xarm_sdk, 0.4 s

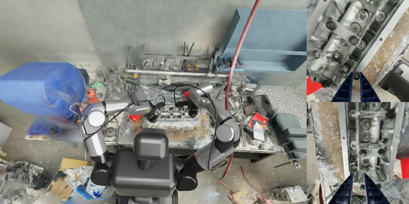R 385 -279 206, 5 1 -100, 100 4 5, 20. L 346 -20 167, 16 -20 -97, -80 -61 -1, 12. Camera -169 -48 1207, 53 2 -85, 5 -100 1
right.set_servo_cartesian([385.1, -278.5, 206.0, 176.9, -0.3, 92.4])
right.set_gripper_position(165)
left.set_servo_cartesian([346.4, -19.8, 167.1, -179.5, -15.0, -52.9])
left.set_gripper_position(98)

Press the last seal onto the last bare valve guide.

right.set_servo_cartesian([385.0, -278.8, 205.9, 176.9, -0.3, 92.4])
right.set_gripper_position(173)
left.set_servo_cartesian([344.0, -21.7, 156.7, -179.9, -15.0, -53.1])
left.set_gripper_position(0)
